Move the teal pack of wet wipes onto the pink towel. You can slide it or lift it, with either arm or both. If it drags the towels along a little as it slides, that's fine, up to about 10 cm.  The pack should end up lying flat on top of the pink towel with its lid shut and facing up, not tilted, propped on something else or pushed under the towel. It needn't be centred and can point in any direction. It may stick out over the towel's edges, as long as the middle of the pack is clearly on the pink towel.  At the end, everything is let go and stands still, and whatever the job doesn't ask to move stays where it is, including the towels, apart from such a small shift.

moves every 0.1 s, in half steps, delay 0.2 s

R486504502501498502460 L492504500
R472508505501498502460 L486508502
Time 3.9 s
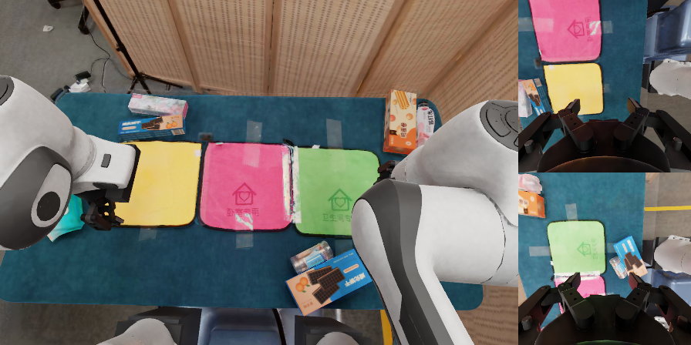C569 R562640282501600500493500400085e551554165 L433642289500600496496496400085e427554174

R449516510501496504460 L474516503500496500500
R437520511501496504460 L466520505
R431520512502496506460 L462522506500496500500
R435520511502496506460 L464520505502496499500
R435520511502496506460 L466520505502496499500
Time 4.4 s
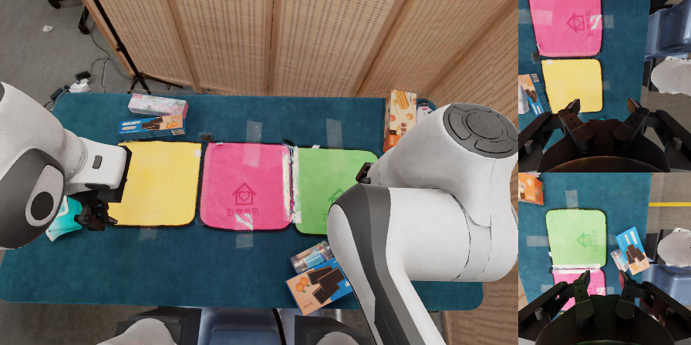C569 R551643284498600501496501400047e553553166 L427645289500600496498496400085e428553175

R435520511502496506468 L466522505500496500500
R433520512502496506478 L466522505501496502500
R435518513502496506488 L465520507501496502500
R435520513502496506500 L466520503
R433520512502496506500 L464520503500496500500
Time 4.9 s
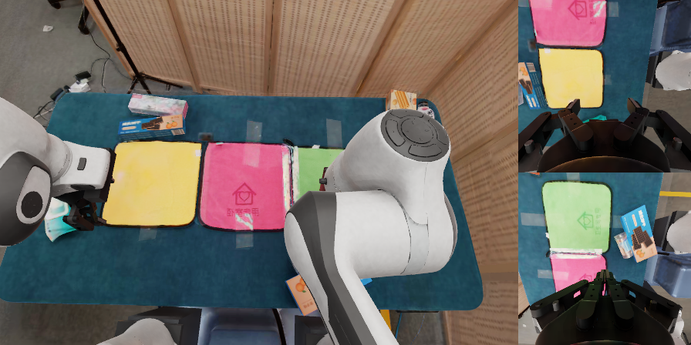C569 R534647287493600502501502400002e554551171 L418650290500600497502497400085e428552178

R433520512502496506500 L464522505
R433518512502496506500 L466520505500496500500
R435518513502494506499 L466520505
R435518511500494506499 L464520505500496500500
R433520512500496506499 L464520505
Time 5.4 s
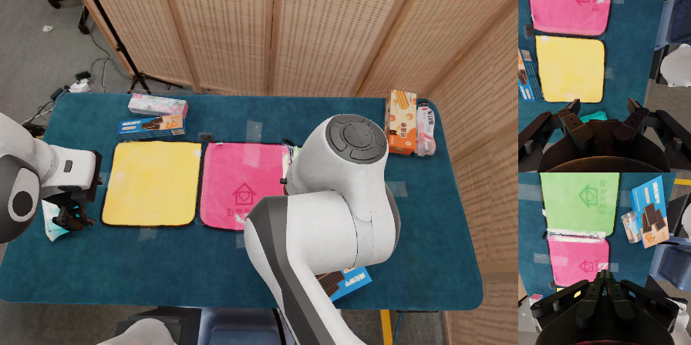C569 R517652289488599503505504400001e554549179 L409655291500600497506497400085e428550182

R433520514501496504499 L464520505500496500500
R433518514501496504499 L464520505502496499500
R433518512502496506499 L464520505502496501500
R433518512502496508499 L464520505501496502500
R435520511502496506499 L466520505500496500500
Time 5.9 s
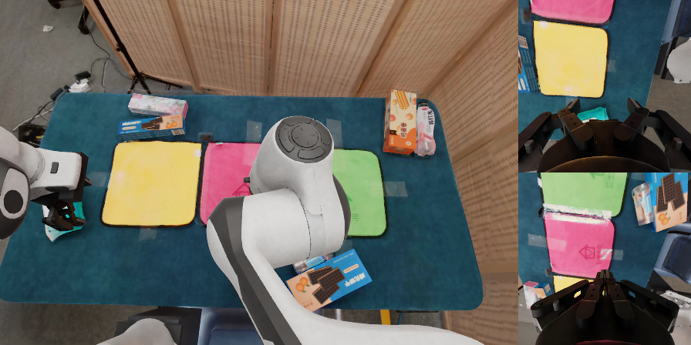C569 R500657292483599504510505401001e551547189 L401660292501600498510498401085e428549187

R435520511502496506499 L464520505
R433518514502496506499 L462520504500496500500
R433520512500496506499 L464520505
R433520512499494504499 L465520507501496502500
R433518514502494506499 L464520505500496500500
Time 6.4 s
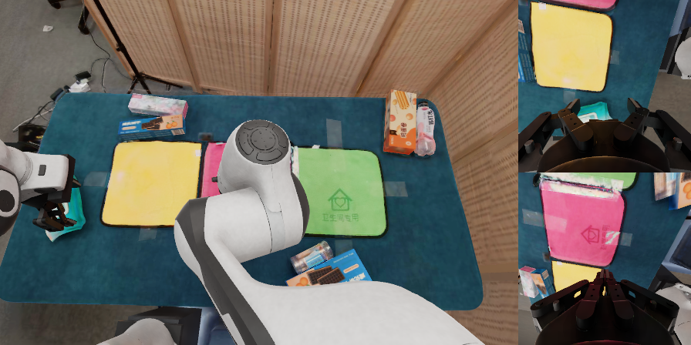C569 R483662295478597504514508401001e547546201 L392665292501600498514498401085e426547193

R433518514502496506499 L464520503500496500500
R434520509502496506499 L464520505500496500500
R432520510502496506499 L465520507500496500500
R433520512502496506499 L466520505500496500500
R433520512502496506499 L464520505502496499500
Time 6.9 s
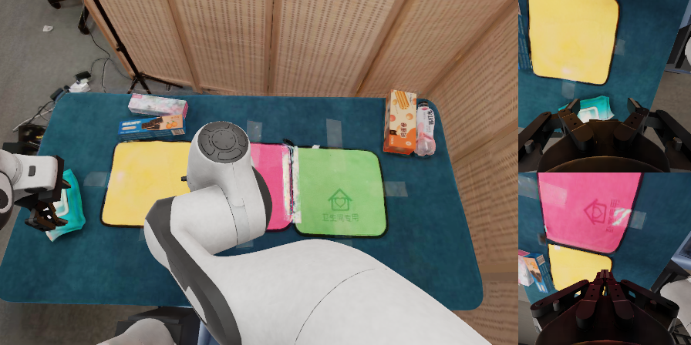C569 R466667298473596504518510402001e542548213 L383670293500600498518498402085e424546201

R433520514501496504499 L466520505502496499500
R435520513501496504499 L464522505500496500500
R435518513501496504499 L464520505500496500500
R433518514502494506499 L464520505500496500500
R433520512502494506499 L466520503500496500500
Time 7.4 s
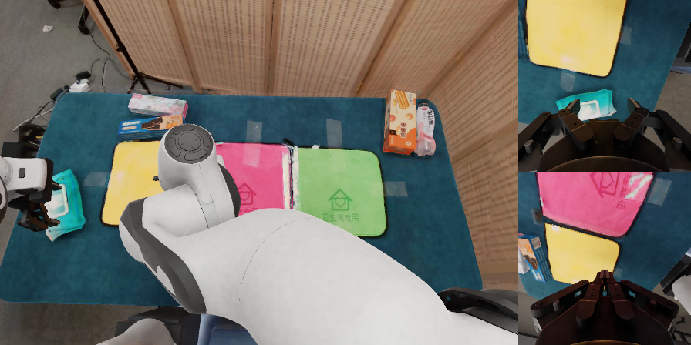C569 R449672300468595504522512403001e535552225 L374675294500600498522498402085e421546209

R433520512502496506499 L464520505500496500500
R435520513502496506499 L465520507502496499500
R433518514501496504499 L464520505
R433520514501496504499 L466520503500496500500
R433520514501496504499 L466520505
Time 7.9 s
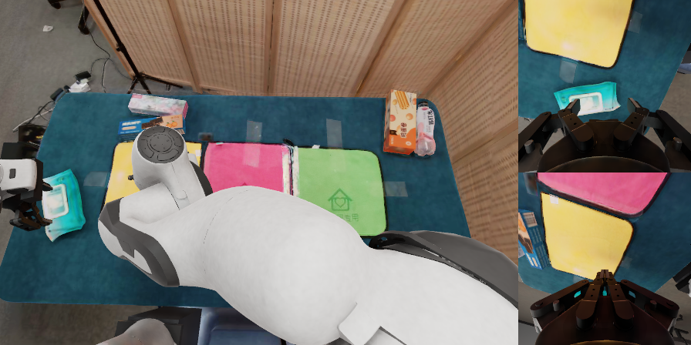C569 R432676303463593504526515405001e528559235 L365680295500600499525499403085e418547218

R435520511502496506499 L465520507500496500500
R435520513502494506499 L464522505502494499500
R435520513502494506499 L464520503
R433520514501496504499 L464520505500496500500
R433520514501496504499 L465520507
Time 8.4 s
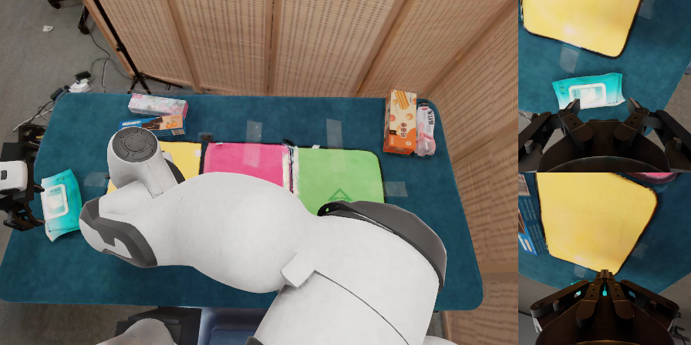C569 R415681306458591503530517406001e520567243 L356685296500600499530499404085e415549226

R433520514501496504499 L465522507500496500500
R433520514502494506499 L464522503
R436520515502494506499 L464520503502496499500
R433520514501496504499 L464520505502496499500
R433520512501496504499 L465520507501496502500
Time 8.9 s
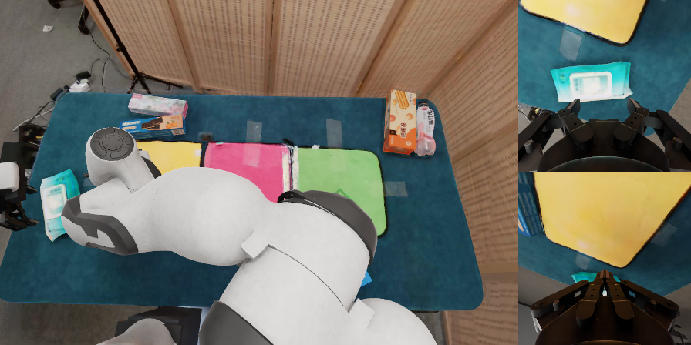C569 R398686309454589503533520408001e511579249 L347690296500600499533499406085e412552235

R433520514501494504499 L464522505501496502500
R439520512501494504499 L469518506500496500500
R461514510 L480512503
R469508508501498502499 L483510505
R470506506 L485510504500498500500
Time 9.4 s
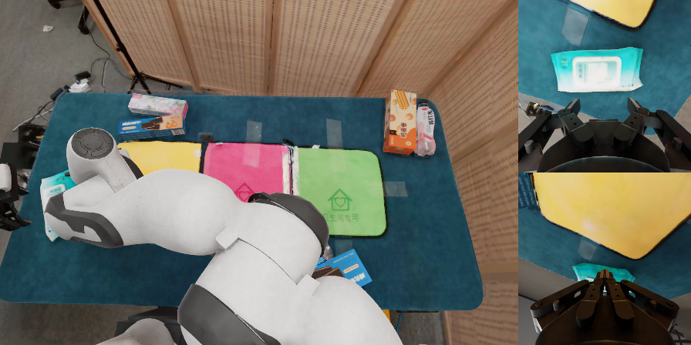C569 R382691311450587501536522410001e502592253 L339695297500600500537500407085e408556242

R467510507501498502499 L482512501
R472514505 L486510502
R483508505501498502499 L491506505502498499500
R487504506 L490506503
R486504504 L490506503
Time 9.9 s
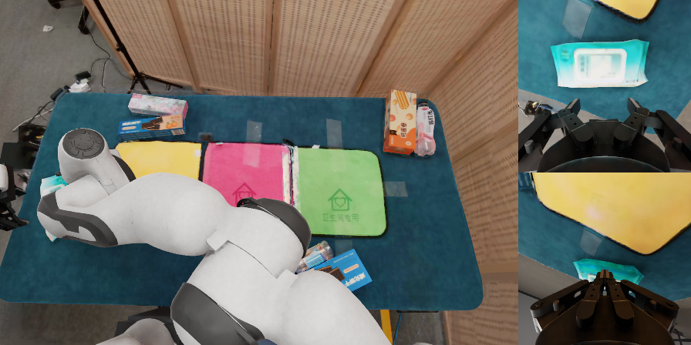C569 R374693312448586501537524410001e498599253 L336697298500600500538500407085e406558244

R485506500 L490506503
R484506502501498502499 L493506504
R486506504 L492506502
R491506505 L494506502
R496504501 L494502502
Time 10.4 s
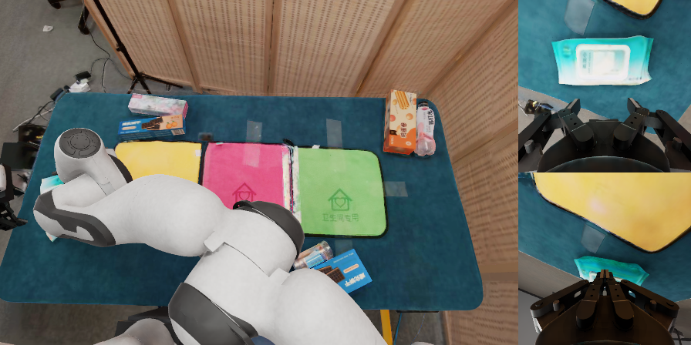C569 R371693313447585501538524411001e497603253 L334698298500600500538500408085e405559246

hold
hold
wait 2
R500512500 L498514501
R499522498 L496524501500498500500
R498540499 L494542500
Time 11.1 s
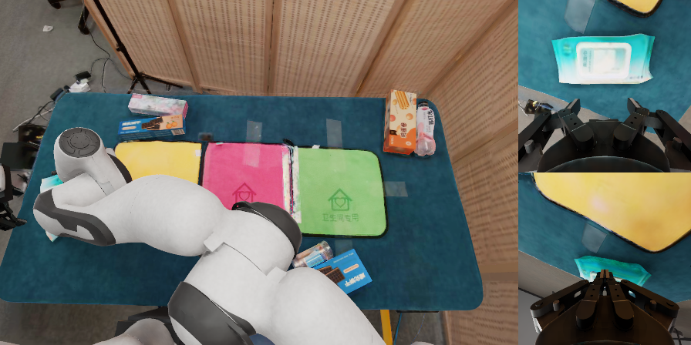C569 R370694313447585501538524411001e496605253 L333698298500600500538500408085e405560246

R496546501502500499499 L494548502
R492548500 L499552502
R489546499 L503550505
R487534497 L508536506
R491526498 L505526505
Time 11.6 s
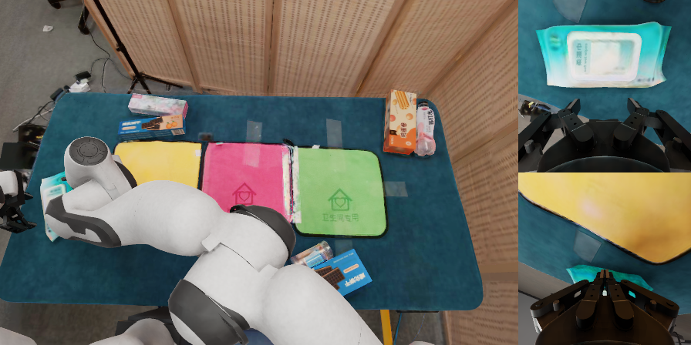C569 R370704313448585501538524411001e494611254 L333709298500600500539500408085e401565252

R489514499 L505514505
R487512497 L510514506
R482508494 L514508507
R482504494 L517502508
R483498492 L517498508
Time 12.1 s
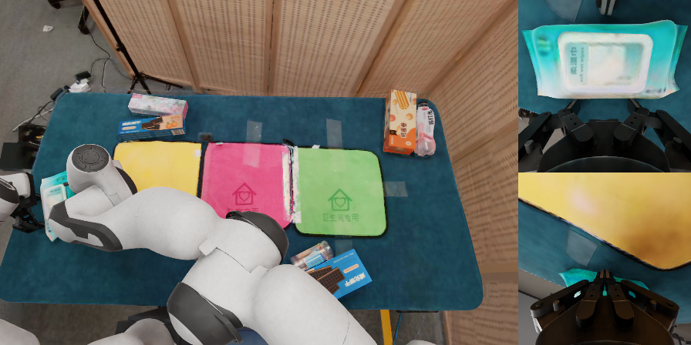C569 R367710312448585501538524411001e492618253 L335715299500600500539500408085e399568255

R485496490 L521498509
R482496486 L525500510
R478496481 L532500510
R479490483 L529496509
R479486483 L527492509
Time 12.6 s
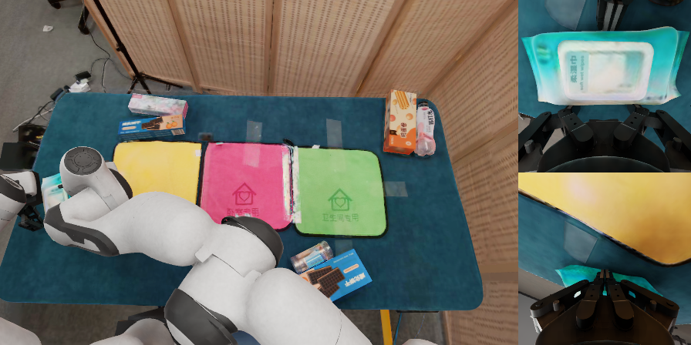C569 R365710311449586501539524411001e490620251 L337715300499600500539501408085e401568256

R481472482 L527476509
R481456482 L527464509
R482446480 L527454507498500494500
R482446480 L527454507498500494500
R482468480 L527474507
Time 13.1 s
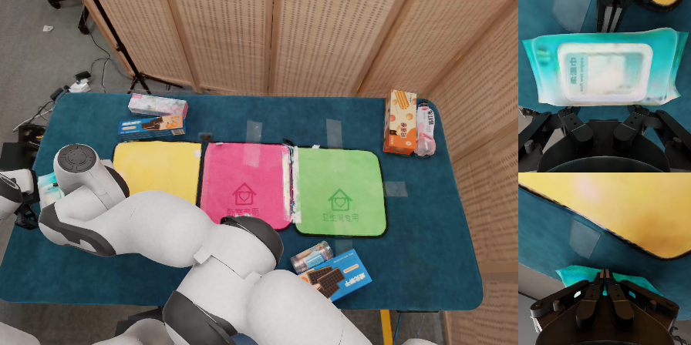C569 R364705311449586502539524411001e490618251 L337710301498600501539501408085e403565254

R483488482 L527492509
R483498482 L527504509
R481494482 L525502510
R479490483 L524500512
R479490483 L523500510
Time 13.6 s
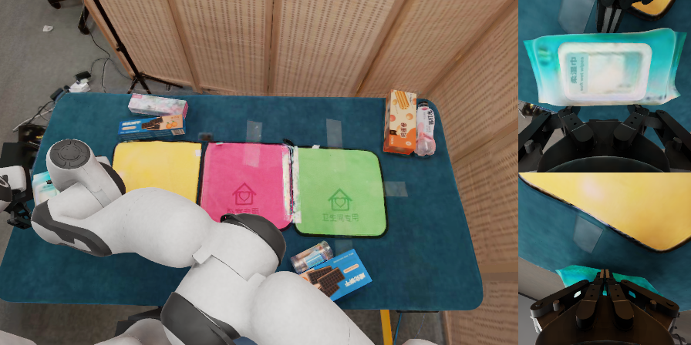C569 R365701311450586502539524411001e491613251 L338706300499600500539500408085e404562251

R479490483 L523500510
R479490483 L523500510
R494490485 L539500513
R507490486 L554500515
R532490489 L579498516
R544488488500500506499 L589496516
R549488489500500506499 L595496516
R546490488 L593498515
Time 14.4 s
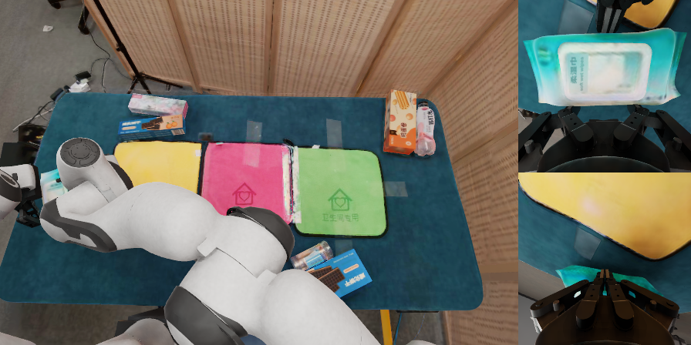C569 R372701312450587502538524411001e495607253 L345706302499600500539500408085e407561250

R544490488497498505499 L591498515
R544488488497498505499 L591498515
R545488490 L591496515
R543488489 L591496515
R543490489 L590496513
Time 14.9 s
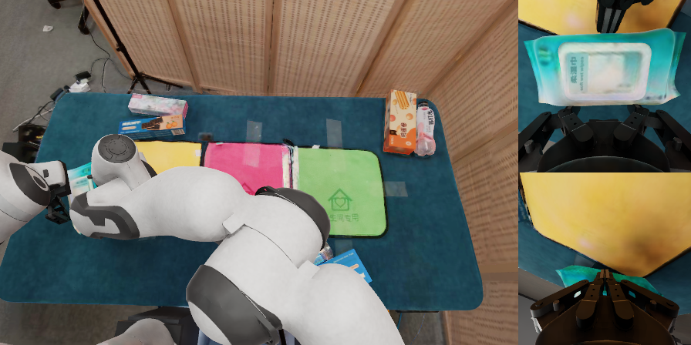C569 R390701314450587502539524411001e505595257 L363706304499600500539500408085e414558247

R543490489 L590496513
R543490491 L589496516
R543490491497500503499 L589496516
R543490491 L589496516
R543490491 L589496514
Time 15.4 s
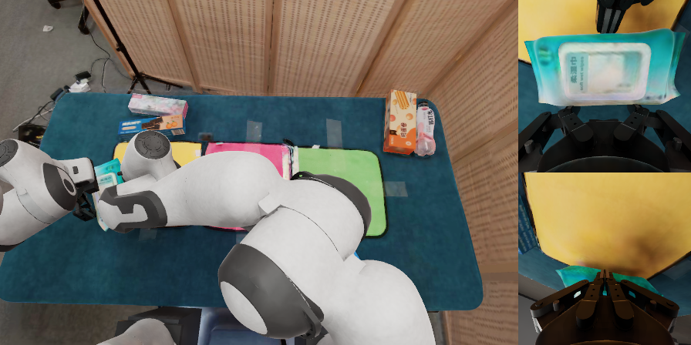C569 R407701316450587502538524411001e516587260 L380706306500600500539500408085e419555245

R543490491 L589496514
R543490491497500503499 L589496516
R541490491 L589494516
R541490491 L587494516
R541490491497498503499 L587494514
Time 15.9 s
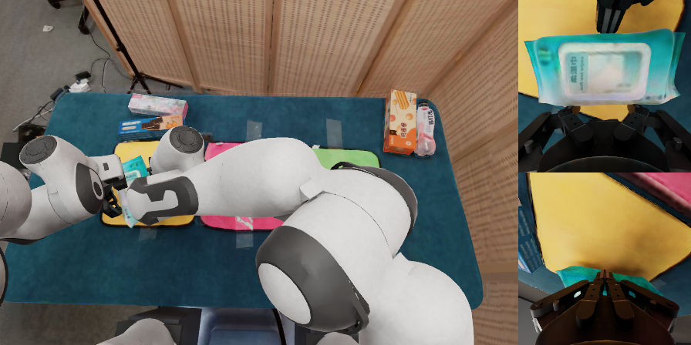C569 R425701319451587501538522410001e527581262 L398706308500600499539499408085e424554244

R541492491496500501499 L589494516
R541490491 L587494516
R541492491 L587494516
R541492491497498503499 L589494516
R542492493 L590492518
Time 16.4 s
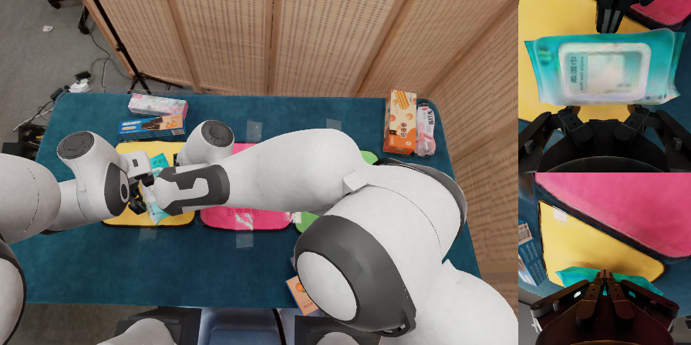C569 R442701321452588500538521410001e538576262 L415706310500600499539499408085e429554243

R539492492496498501499 L588492518
R539492492 L588494518
R539494492496500501499 L588494518
R539494492 L588494518
R539492492 L588494518
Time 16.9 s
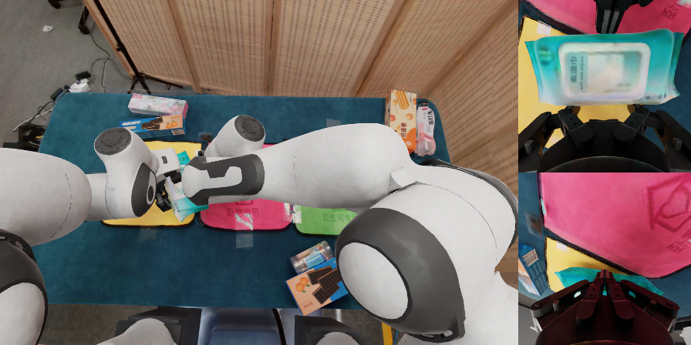C569 R460701323454589499538519410001e548573260 L433706312500600499539499408085e434554243

R539492492497498503499 L588494518
R540494494 L590494519
R538494494 L588494520
R537494492 L588494520
R537494492 L590494518
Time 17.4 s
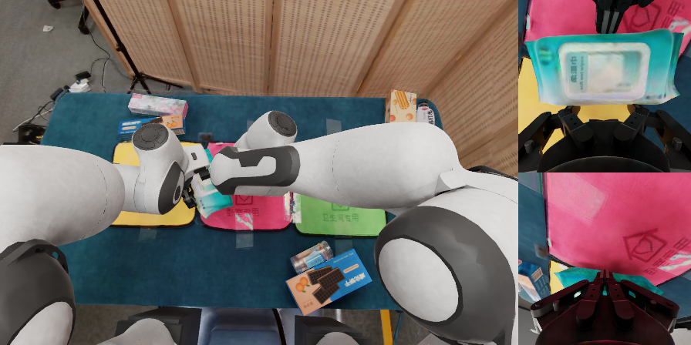C569 R478702325454589498538518409001e557570258 L451706315500600499539499408085e440555244

R539496492 L590498519
R537500492 L590500519
R533506493 L586506519
R523508492 L577508517
R506506490 L560506517
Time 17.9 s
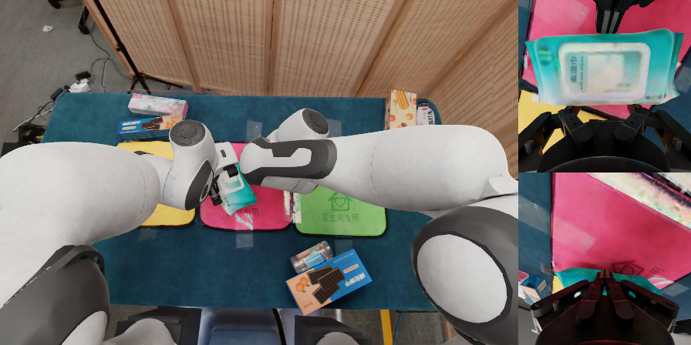C569 R495702327454589499538518409001e565569256 L468706317499600498539499408085e446557246

R495510491 L550508516
R493514489 L545508515
R493516489 L547510514
R487510489 L541504516
R478508489 L535502514
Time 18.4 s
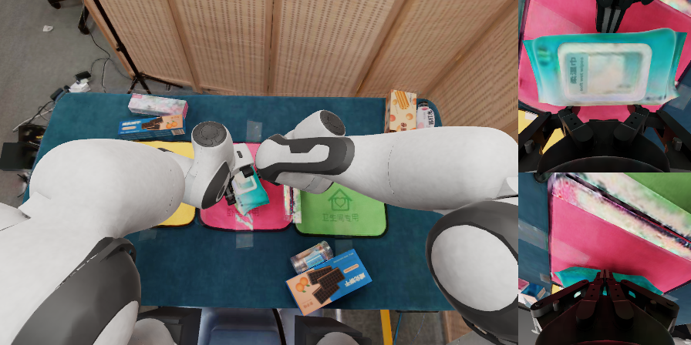C569 R504706328454589499538518409001e569570256 L477710318499600498539498408085e451560249

R474508488 L530504513
R476514488 L530508513
R478512489 L533506514
R476510488 L531504515
R474510488 L528502513
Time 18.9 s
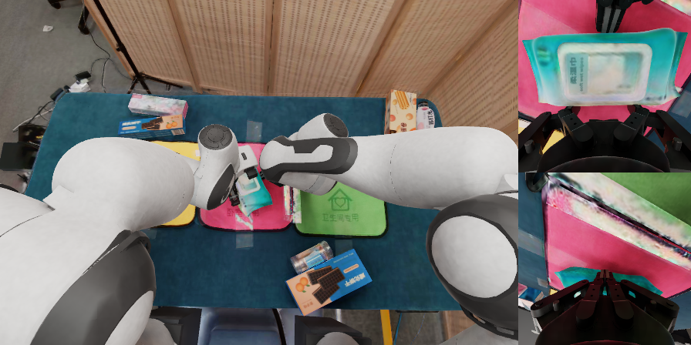C569 R506709328454589499538518409001e571572257 L479714318499600498539499408085e453562251

R472508487 L526500512
R472504487 L526496512
R472502487 L526492512
R472502487 L526492512
R472502487 L526492512
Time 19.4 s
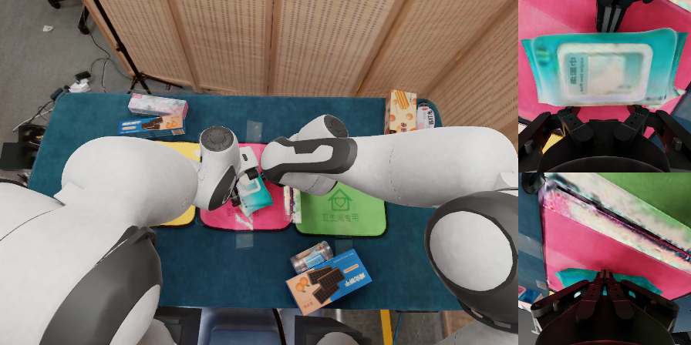C569 R506710328454589499538518409001e571573258 L479715318499600498539499408085e453563253

R472502487 L526492512
R472502487 L526492512
R472502487 L526492512
R481500493 L517496508
R494500500 L507498502
R503498503 L498498499
R510496508 L490496494
R517490510 L481490491
R521488509 L476484488
R520472507 L478470489
R518460506 L481458491
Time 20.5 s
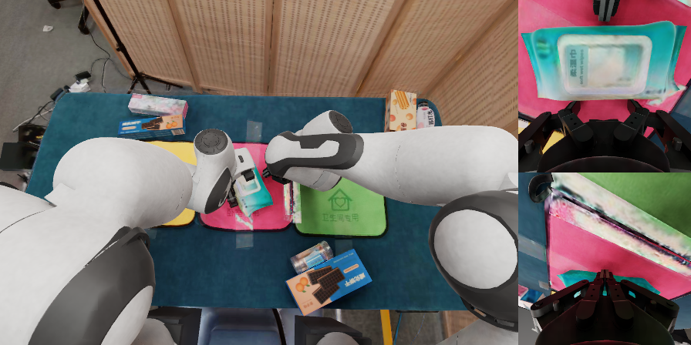C569 R509709330453588497538518409001e572573257 L476714317500600500539500408085e452562251

R516442504499500498540 L483444490
R513436503499500498540 L483436490
R509434502500500500540 L487434491
R506436500499500502540 L490434492
R508446500499500502540 L492444494
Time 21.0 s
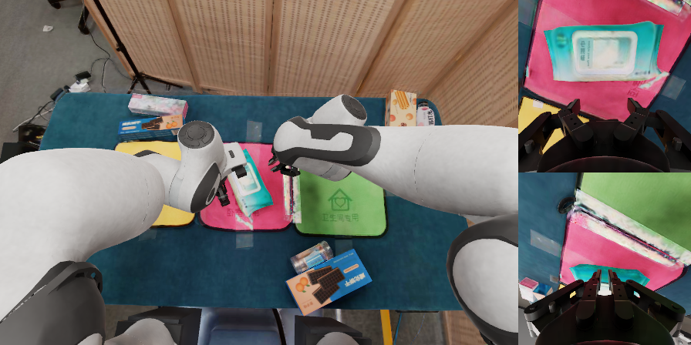C569 R513696332454589497539517410018e571566250 L472702315501600500539500408085e445555242

R504454501500500500540 L492454494
R500476500500500500540 L497478495
R497494497500500500534 L497494497
R499504498501502502525 L499504498
R500502500501502502515
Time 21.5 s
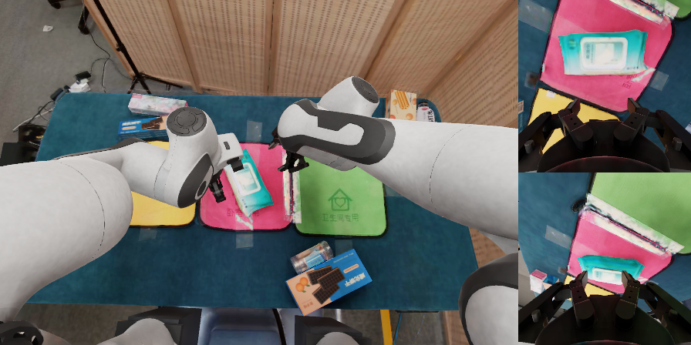C569 R515685332454589497539517410065e569560243 L471690315501600500539500408085e440551233

R498500501501500502506
hold
hold
hold
hold
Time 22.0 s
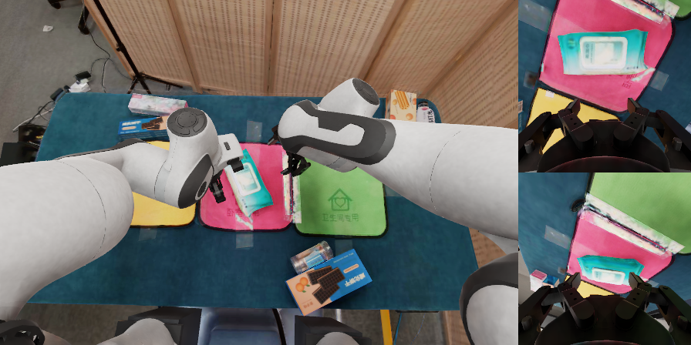C569 R515686332454589497539517409085e569560243 L471691314500600500539500408085e440551233

hold
hold
hold
hold
hold
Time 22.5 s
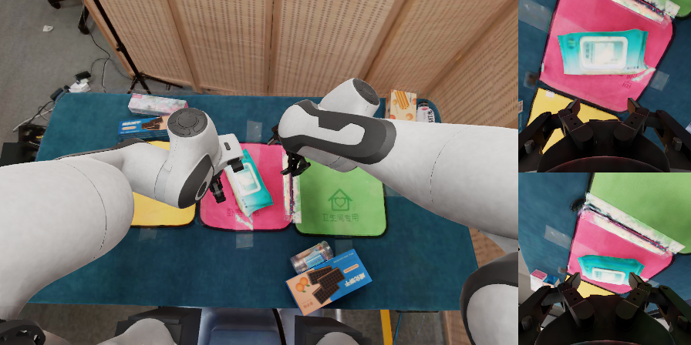C569 R514686332453588497539518409085e569560243 L471691315500600500539500408085e440551233

hold
hold
hold
hold
hold
